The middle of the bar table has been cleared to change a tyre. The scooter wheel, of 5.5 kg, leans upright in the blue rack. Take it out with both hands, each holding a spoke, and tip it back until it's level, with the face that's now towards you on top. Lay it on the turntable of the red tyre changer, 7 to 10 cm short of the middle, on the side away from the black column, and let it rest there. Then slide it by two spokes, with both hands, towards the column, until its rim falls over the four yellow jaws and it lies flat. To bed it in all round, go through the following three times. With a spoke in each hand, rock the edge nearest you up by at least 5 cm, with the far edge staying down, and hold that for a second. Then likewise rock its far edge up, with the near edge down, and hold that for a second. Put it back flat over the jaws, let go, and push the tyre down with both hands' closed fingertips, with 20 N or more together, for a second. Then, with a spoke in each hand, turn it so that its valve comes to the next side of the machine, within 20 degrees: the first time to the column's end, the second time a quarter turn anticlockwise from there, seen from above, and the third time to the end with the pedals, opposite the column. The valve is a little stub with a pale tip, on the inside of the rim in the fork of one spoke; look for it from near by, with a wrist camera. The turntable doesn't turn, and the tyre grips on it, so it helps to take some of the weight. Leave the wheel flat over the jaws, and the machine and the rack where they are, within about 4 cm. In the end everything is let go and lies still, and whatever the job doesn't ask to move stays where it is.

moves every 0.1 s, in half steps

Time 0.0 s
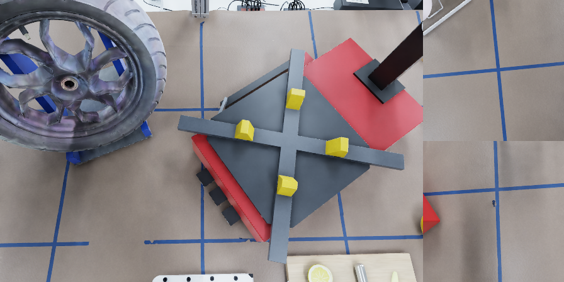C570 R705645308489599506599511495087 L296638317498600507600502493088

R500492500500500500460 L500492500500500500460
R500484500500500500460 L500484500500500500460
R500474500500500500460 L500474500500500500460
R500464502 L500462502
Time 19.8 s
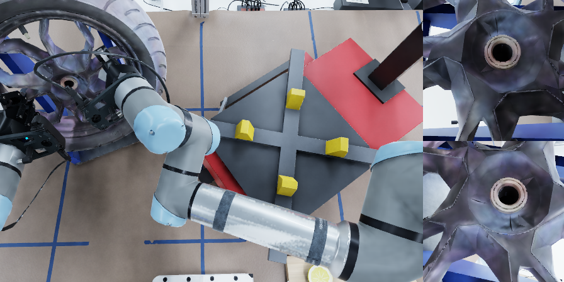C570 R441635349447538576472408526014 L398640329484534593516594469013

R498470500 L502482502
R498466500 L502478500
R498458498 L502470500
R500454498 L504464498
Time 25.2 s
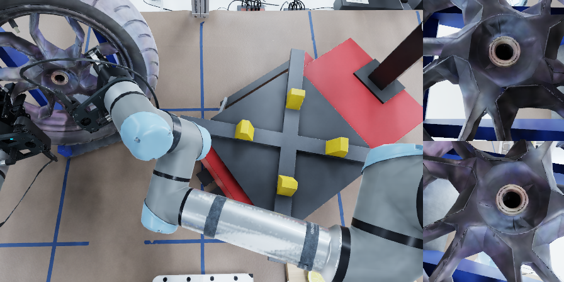C570 R438634348449537578472407526032 L392639329486530594516595472032

R494498510 L500504510
R494498510 L500504510
R494498510 L500504508
R494498510 L500504508
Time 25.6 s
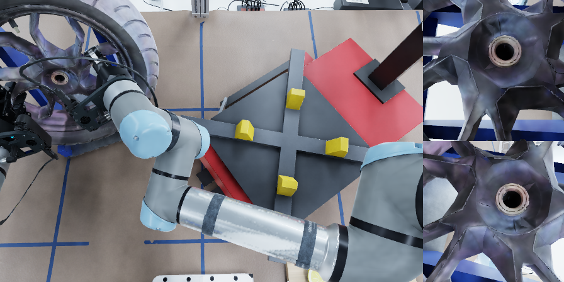C570 R438635349449537578472407526032 L392639330486530594516595472032

R494498510 L500504508
R494498510 L500504508
R494498508 L500504508
R494498508 L498504508
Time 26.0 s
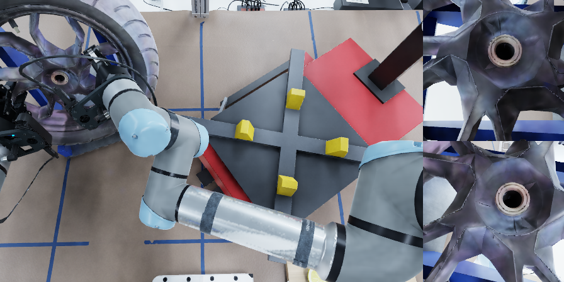C570 R437635350449537578472407526032 L392640331486530594516595472032

R496498508 L498504508
R496498510 L498504508
R496498510 L500504508
R496498508 L500504508
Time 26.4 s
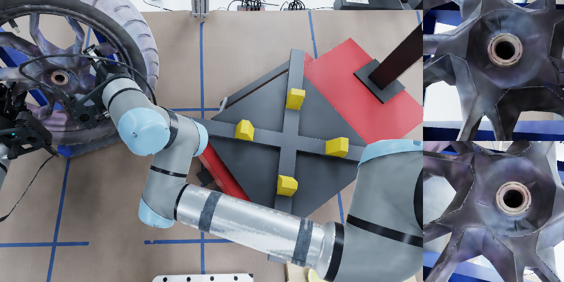C570 R437635351449537578472407526032 L391640332486530594516595472032

R496496506 L500502506
R498496504 L500502504
R498496504
R498496504
R498496504
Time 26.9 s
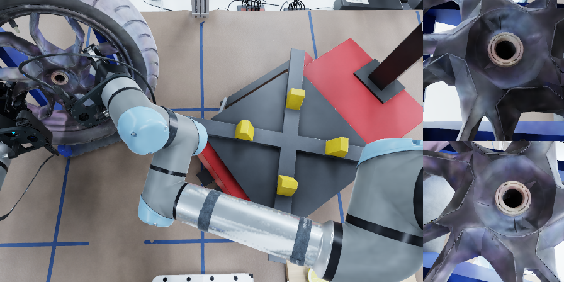C570 R436635351449537578472407526032 L391640333486530594516595472032

R500496502
hold
hold
hold
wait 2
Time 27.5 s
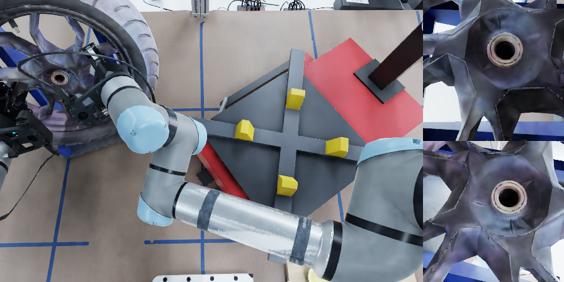C570 R436635352449536578473407525032 L391640333486531594517594472032

hold
R502504500
R502504500
R502504500
hold
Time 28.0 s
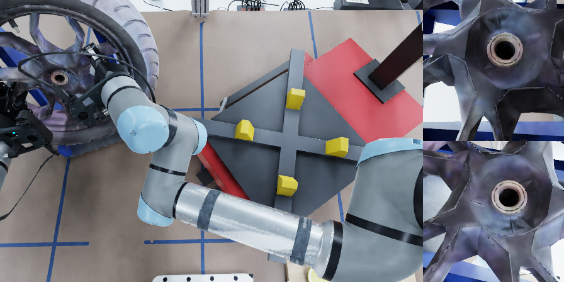C570 R436635352449537578473407526032 L391640333486531594517594472032

hold
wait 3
R498498502498502500492 L502502504498502500492
R498498506498502502492 L502506508496504502492
R498496506498502502488 L502504508496504502488
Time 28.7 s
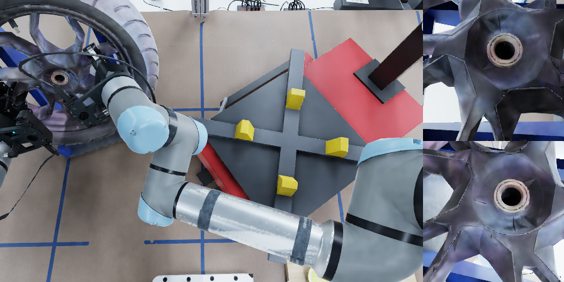C570 R436635352449537578472407526029 L391640333487531594516594471030

R496492506498502502488 L502504506498504500488
R496490506498502502490 L502502504498502500489
R496490504498502502493 L502500502500502500493
R496490502500500500493 L502498502500500500493
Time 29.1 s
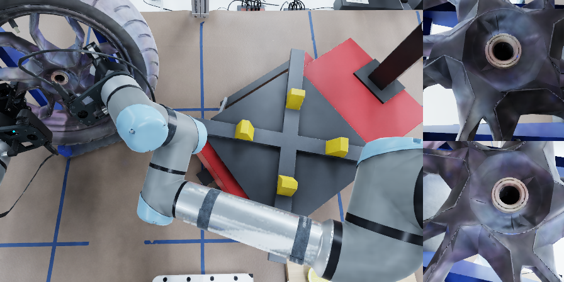C570 R436635352450537578473408527019 L392641334488532594516594470019

R496488502500500500495 L500498502500500500495
R496486502500500500493 L500498502500500500492
R496486502500500500494 L500496502500500500493
R494484502500500502485 L500496502500500500484
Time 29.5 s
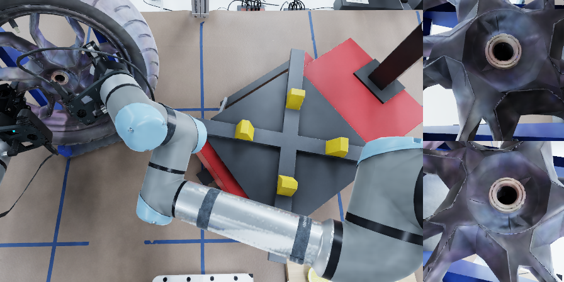C570 R436634352450538578473408527014 L392641334488532594515594470014

R494484502500500502486 L500494502500500500485
R494480502500500502487 L500490502500500500487
R492476504500500502487 L500488504500500500487
R492476504500500502487 L500488502502500500487
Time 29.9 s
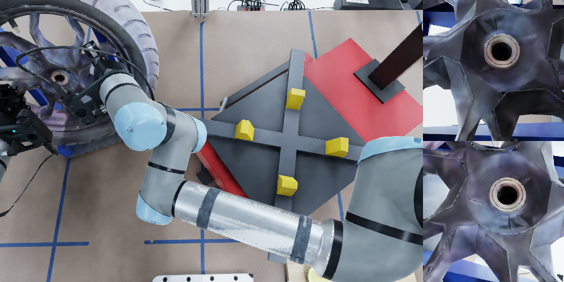C570 R436634352450538578472408528014 L392641334488533594515594469013

R492474504 L502486502
R494470502 L502482502
R494468502 L502478502
R494462502 L502472502
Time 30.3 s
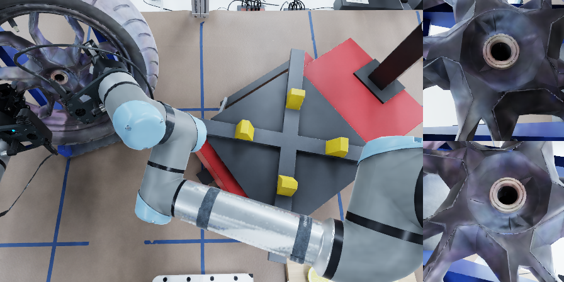C570 R436634352451539578472408528014 L392640334488533594514594469013

R496456500 L502468500
R498452500 L504464500
R498448498 L506460498
R498454500 L506466498
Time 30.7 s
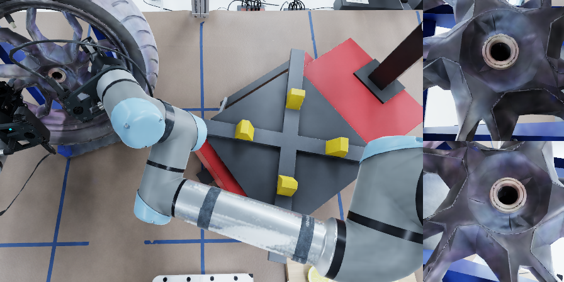C570 R436631352450539578472408528014 L392638333488532594514594469013

R498460500 L506472500
R496468502 L504478500
R496472502 L504484502
R494474502 L502486502
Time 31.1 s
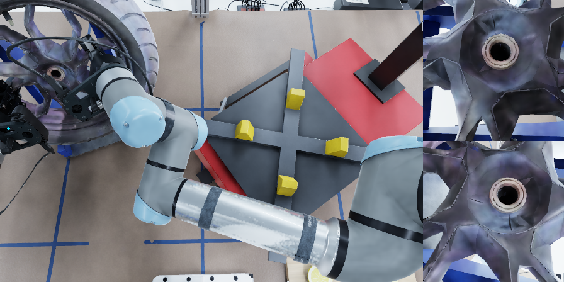C570 R437630352450539578472408528014 L392636333488532594514594469013

R494476502 L502488502
R494476502 L502488502
R494476502 L502488502
R494476502 L502488502
R494476502 L502488502
R494476502 L502488502
R494476502 L502488502
R494476502 L502488502
R494476502 L502488502
R494478502 L502488502
R496472502 L504484502
R498468500 L504480500
R500460498 L508472498
R504452496 L510464496
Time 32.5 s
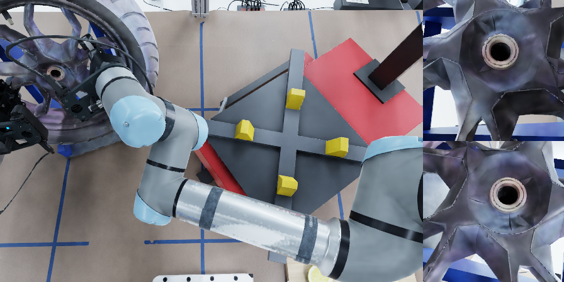C570 R437629352451539578472408528014 L393635333488532594514594469013

R508446494 L516458491
R512444490 L518454489
R516442487 L522454487
R517444485 L525454485
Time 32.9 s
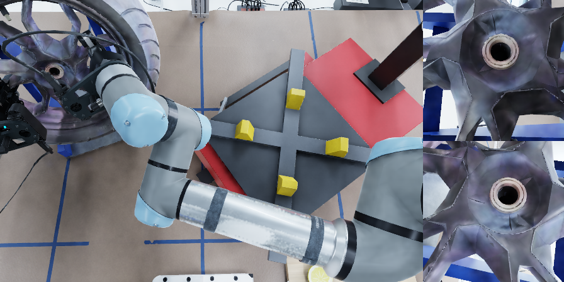C570 R439625350451539578472408528014 L394631332488533594514594469013

R521444485 L527456483
R523446483 L529458483
R525448481 L533460481500500496490
R527450481498500502490 L535462479498500496490
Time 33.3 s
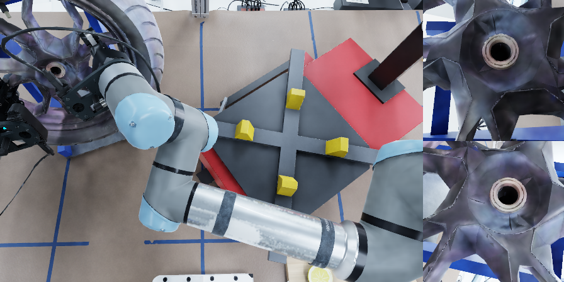C570 R442621348450539577472408528014 L397627329488533594515594469013

R529452481496500502490 L537464479496500494490
R529456481496500500490 L535468481496500494490
R531458481492500498490 L537470479492500492490
R533460481488502496490 L539472479488500490490
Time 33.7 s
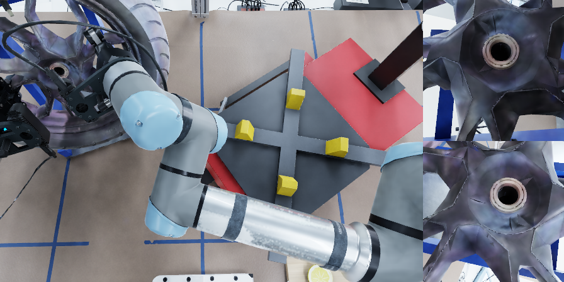C570 R446618345451542576470410531014 L401625327488536593516593466013

R533462481484502495490 L541474479486502491490
R533464483484502495490 L541476479484502489490
R533466483482502495490 L541476479482502489490
R535466481480502495490 L543476478480502487490
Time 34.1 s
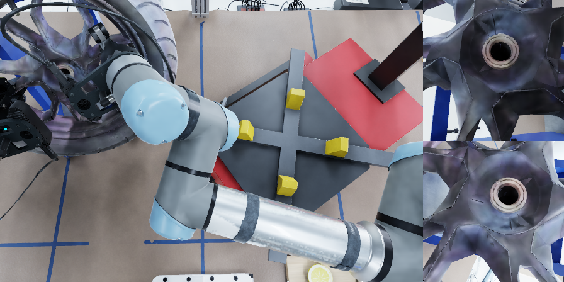C570 R450616343453550573467413538014 L406623324490543590519589459014

R537468481478504493490 L545476478478502487490
R535470481478504493490 L543478480478502487490
R535472481476504493490 L543478480476504487490
R537474481474504493490 L543480480474504487490
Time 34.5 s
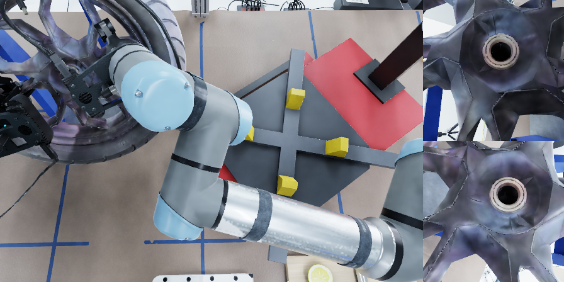C570 R455615340457559568464419547014 L411622321493553585522583450014

R537476479472506493490 L545480480472504487490
R535478481472506495490 L543480480474504489490
R537480481472506495490 L543480482472506489490
R537480481470506495490 L543480482472506489490
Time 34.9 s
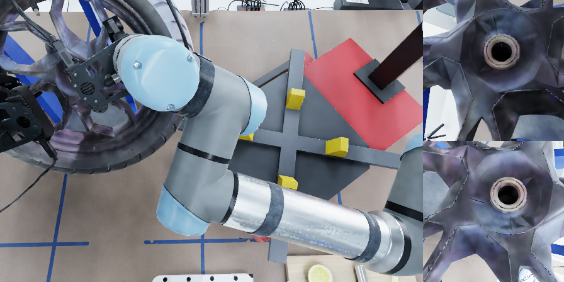C570 R460615338461569561462428558014 L416621319497563577525575439014

R539480481470506495490 L545480482470506489490
R535480481472506495490 L541480485472506489490
R535480481472508497490 L541482485472506489490
R535482481472508497490 L541482485472508491490
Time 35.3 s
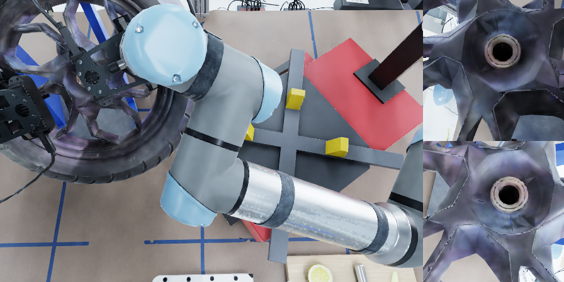C570 R466616335465578553462437568014 L421620317502573568526566429013

R537482481470508497490 L541482485472508491490
R533482483472508497490 L542484487472508491490
R535484481472508497490 L542484487472508493490
R535484481474508497490 L542486489472508493490
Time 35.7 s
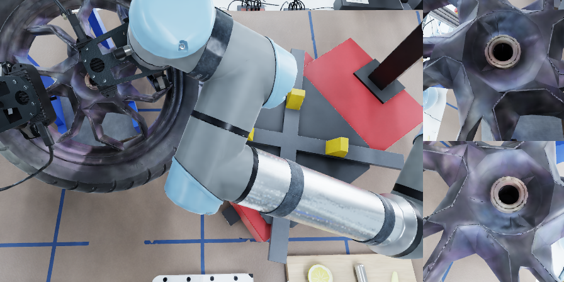C570 R471616332469585543463448577014 L425619315506581558525555421013

R535486481474508497490 L542488489472508493490
R533486481476508499490 L538488491474508493490
R533486481476510499490 L538488491474508493490
R533486481476510499490 L538490491476508495490
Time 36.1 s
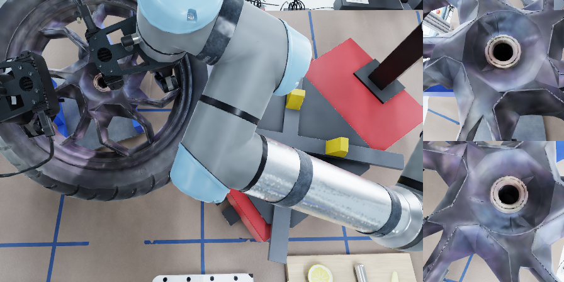C570 R476617329473590534465458583014 L430619313510587548524545414013

R535488479474510499490 L540490491474510495490
R533488481476510499490 L538490493476510495490
R533488481476510501490 L538492493476510495490
R535490481478510501490 L540492493478510495490
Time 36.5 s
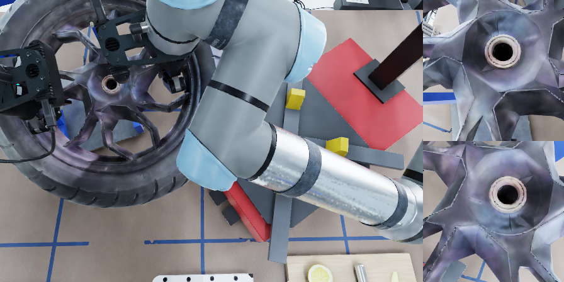C570 R480617327475594525468468589014 L434619312513592538521535409013

R537492479478510501490 L542492492478510495490
R535492481480510501490 L540492493478510497490
R535492479480510501490 L540492495480510497490
R535494479480510501490 L540492495480510497490
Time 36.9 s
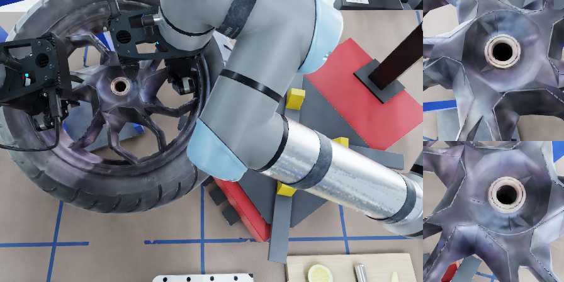C570 R485618324477596517472476593014 L438619311515595528517525405013

R537494479480510499490 L540492495480512497490
R535494479482510501490 L538494495482510497490
R535494479482510501490 L540494495482512497490
R535494479484510501490 L540494495484512497490
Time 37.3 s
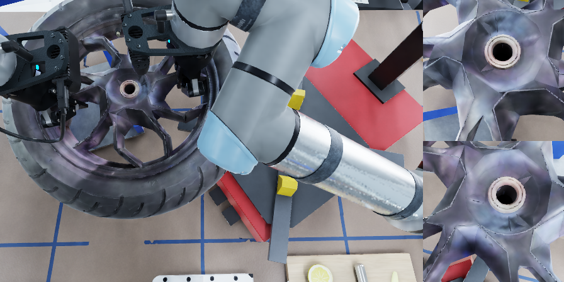C570 R490618321478597510476485596014 L442619310517597519513517402013

R537494479484510501490 L540496497484512497490
R535494481484510501490 L538496497484510497490
R535494479486510501490 L540496497486510497490
R535494479486512501490 L540496497486512497490
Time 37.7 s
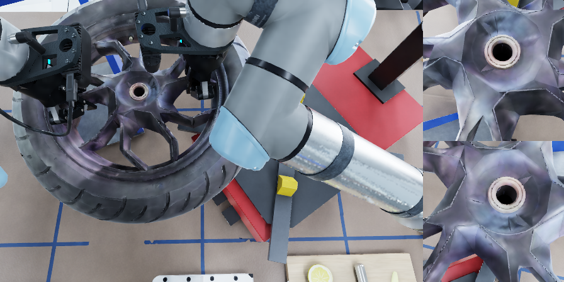C570 R495619318479598504480492598014 L447619309519598512509510401013

R537494479488512500490 L542496496488512498490
R535494479490512500490 L540496497488512498490
R535494479490512500490 L540496497490512498490
R537496479492512500490 L540498497492512498490
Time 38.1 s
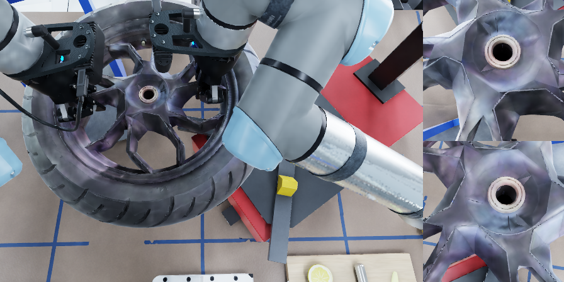C570 R499620315480598500485497599014 L451620309519598506504505400013

R537496479492512502490 L542498496492512498490
R535496479494512502490 L540498499494512498490
R537496479496512502490 L542500496494512498490
R537496479498512502490 L542500496496512498490
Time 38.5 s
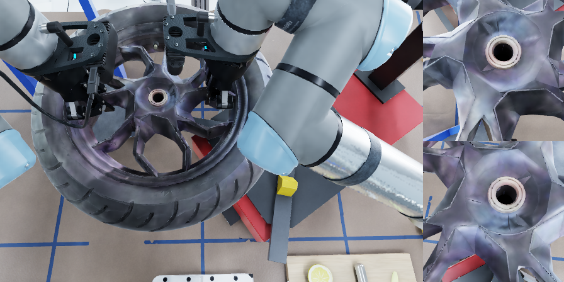C570 R504620313480598498490500599014 L455620308520598502499502400013

R539496479498512502490 L544500496498512498490
R537496481498512502490 L542500496498512498490
R537496481500512502490 L542500498498512498490
R537496481500512500490 L542500498500512498490
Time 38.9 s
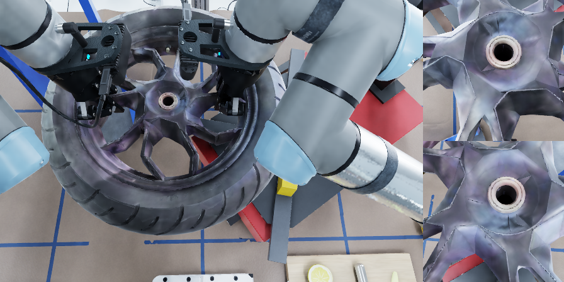C570 R508621310479598498494501600014 L460620308520598500495501400013

R539498481500512500490 L544502498500514500490
R535498481502512500490 L542502498500512500490
R537500479502512502490 L542502498500512500490
R537500479502512502490 L544502498500512500490
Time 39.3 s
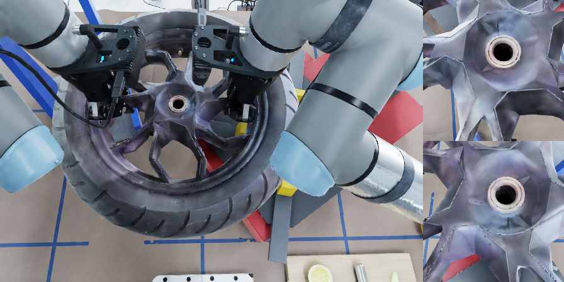C570 R514621307480598499500501600014 L465621308520598498489500401013

R539500479502512502490 L544502498500514500490
R535500479502512502490 L542502498500512500490
R535500479500512502490 L544502498500514500490
R537500479500512502490 L544502498502512500490
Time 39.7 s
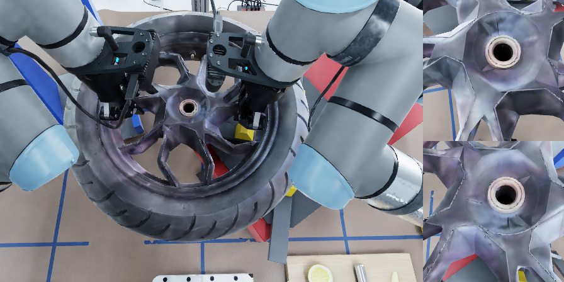C570 R518622305480598500504501600014 L469622308520598497485500401013

R537500479500512502490 L546502500502514498490
R535500481502512502490 L544502500502512498490
R537500481502512500490 L544502500500512498490
R537500479502512500490 L546504500500512500490
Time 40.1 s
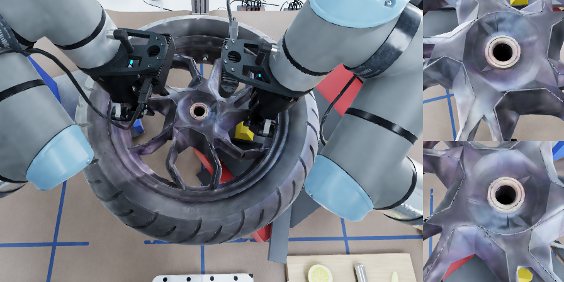C570 R523623302479598501510501599014 L475623308520598496479500402013

R539500479502514500490 L546504500500514500490
R535502479500512502490 L544504500500512500490
R537502479500512502490 L546504500502514500490
R537502481500512502490 L546504500502512500490
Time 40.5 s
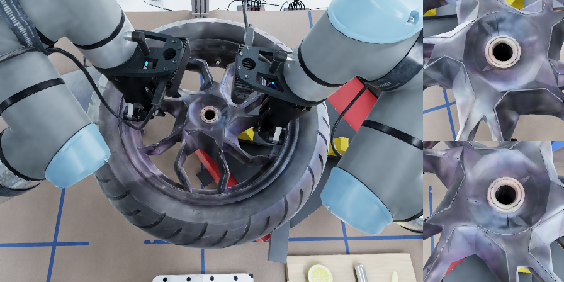C570 R527624300480598502515501599014 L479624308520598495474500403013

R537502481502512502490 L548504500502514500490
R539502479502514502490 L550504500500514500490
R539504479502514502490 L550504502500514498490
R535502481502512502490 L546504500500512498490
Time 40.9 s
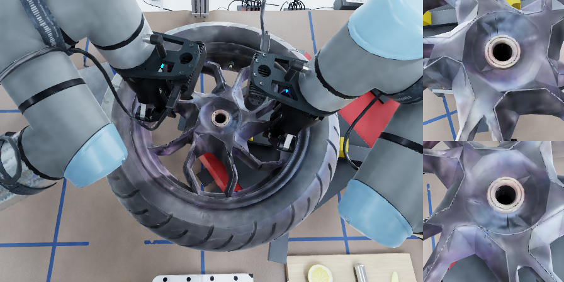C570 R533625297480598503521501598014 L486625307519598494468500405013

R535502481502512502490 L546504500500512498490
R535502483502512502490 L546504500502512498490
R537504483500512500490 L548504500502512500490
R535504483500510500490 L546504500502510500490
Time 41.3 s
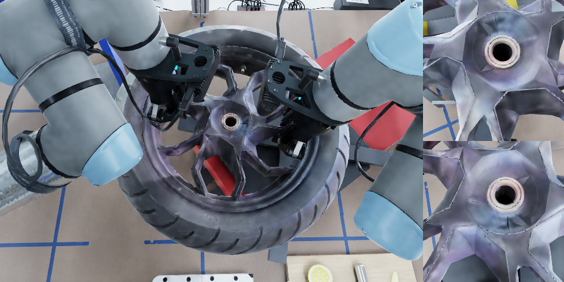C570 R538626294480598504526501597014 L491626307519598493464500407013

R537504483500510500490 L548504500502510500490
R537504483502510502490 L548504500500510500490
R537504483502510502490 L550504500500510500490
R535504483502510502490 L548504502500510500490
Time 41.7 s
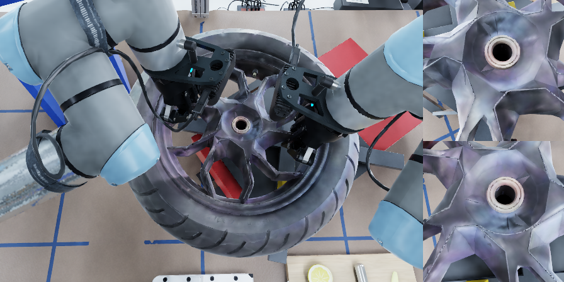C570 R542627292480598505530501595014 L496627307519598492460500408013

R535504483502510502490 L548504500502510498490
R535504483500510502490 L548506500502510498490
R537506483500508502490 L550506500502510498490
R535506485500508502490 L546506500502508500490
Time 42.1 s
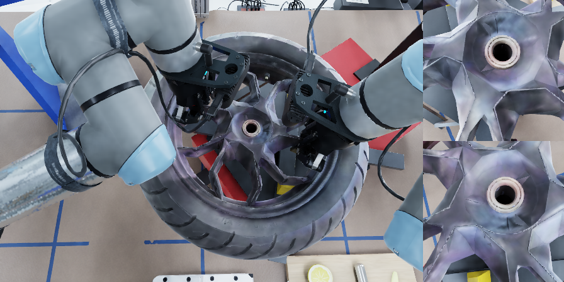C570 R547629290481598506534501594014 L502628307519598491456500410013

R534506487502506502490 L546506498500508500490
R532506487502506502490 L542506498500506500490
R530504489 L540504499
R528504489 L538504499502504498490
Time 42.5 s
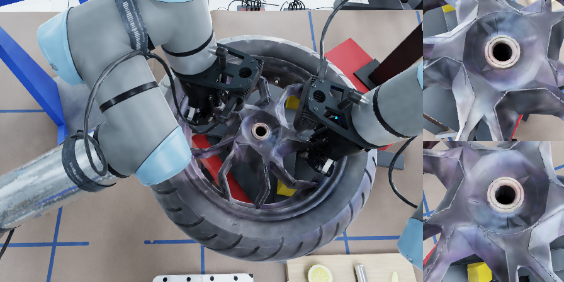C570 R551630289481598507536501593014 L506630307518598490454500411013

R526502491500504502490 L534502499502504498490
R520502491 L530502499
R518502493 L526502499
R516502493 L524502499
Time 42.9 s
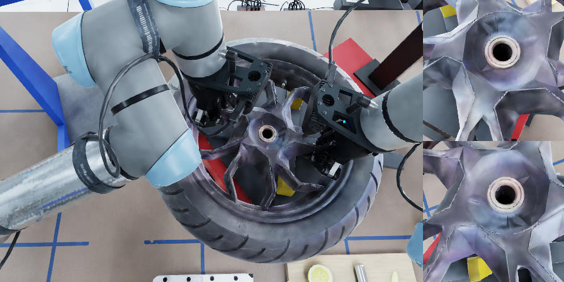C570 R555631288481598507538501593014 L510631306518598490452500412013

R516500495 L524500499
R514500496 L522500497
R512500496 L520500497
R512498498 L518498499
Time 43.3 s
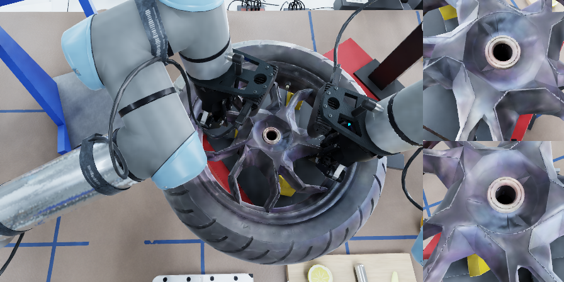C570 R557632287481598507538501593014 L512632306518598490452500412013

R510498498 L518498499
R508498498 L516498499
R508496498 L514498499
R506496498 L514498499
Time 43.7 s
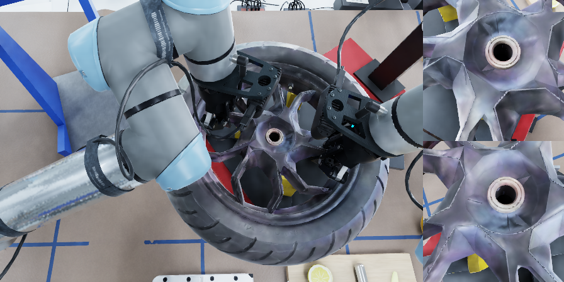C570 R558633286481598507538501593014 L513632305518598490452500412013

R506496498 L512496500
R504496500 L512496500
R504496500 L512496500
R504496500 L512496500
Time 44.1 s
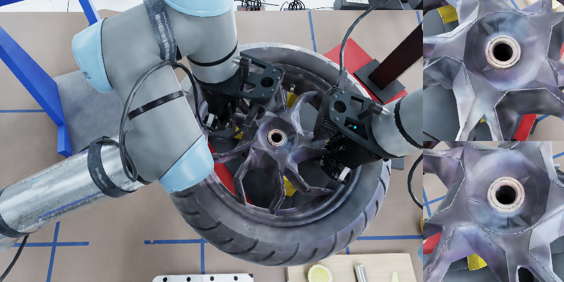C570 R559633286481598507538501593014 L514633305518598490452500412013

R502496500 L510496502
R502496500 L510496500
R502496500 L510496500
R504496500 L510496500
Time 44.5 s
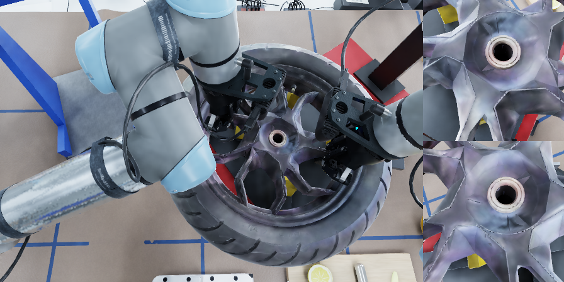C570 R560633286481598506538501593014 L515633305518598490452500412013

R504496500 L510496500
R504496500 L512496500
R504496500 L510496500
R502494500 L508496502
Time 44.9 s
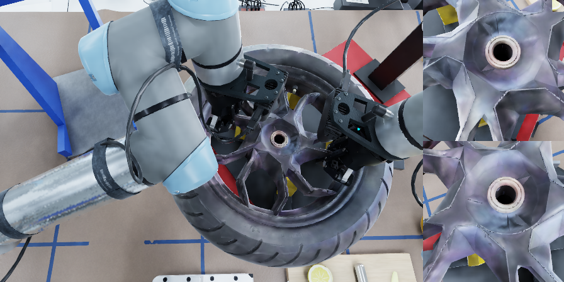C570 R561634286481598506538501593014 L516633305518598490452500412013

R500494500 L508494502
R498494500 L506494502
R498494500 L504494502
R496494502 L504494502
R496492502 L504492502
R496492502 L504492502
R496492502 L504492502
R496492502 L504492502
R496494502 L504492502
R496494502 L504492502
R496494502 L504494502
R496494502 L504494502
R496494502 L504494502
R496496502 L504496502
R496500502 L504502502
R496506502502500500490 L504506502
R496510502504500498490 L504512502502502498490
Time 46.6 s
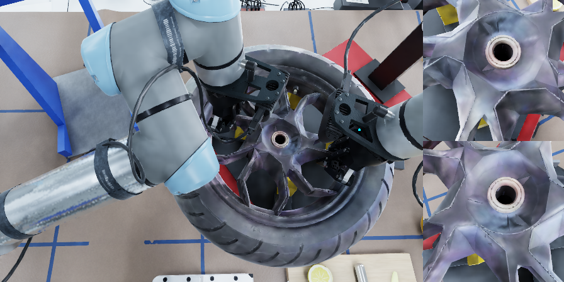C570 R561634286481598507538501593014 L516634305518598490452500412013

R496512502504500496490 L502516502504502494490
R494512502506500494490 L502522502504502492490
R496512502506500492490 L502524502506502488490
R494510502508500490490 L502526502507500486490
